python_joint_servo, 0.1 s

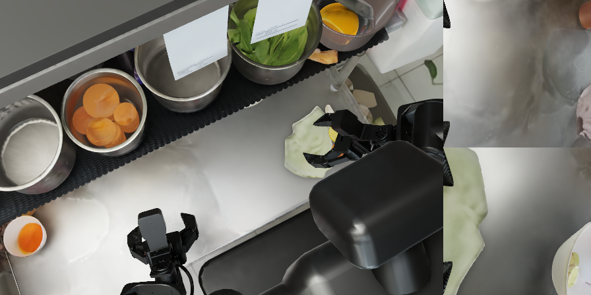R joints -2 -62 56 -115 -43 17 -12, 295 -154 17, 48 46 -75, 67 -74 -2, 82. L joints 49 35 14 -145 45 50 18, 269 270 109, 60 -11 -79, -18 -98 0, 94. Camera 105 194 1273, 21 -11 -97, -45 -89 0
right.servo_j([-0.043, -1.078, 0.980, -2.006, -0.758, 0.296, -0.214])
right.gripper.move(0.082)
left.servo_j([0.856, 0.614, 0.236, -2.527, 0.781, 0.877, 0.309])
left.gripper.move(0.094)

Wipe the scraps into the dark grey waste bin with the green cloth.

right.servo_j([-0.007, -1.172, 0.990, -1.965, -0.726, 0.198, -0.127])
right.gripper.move(0.080)
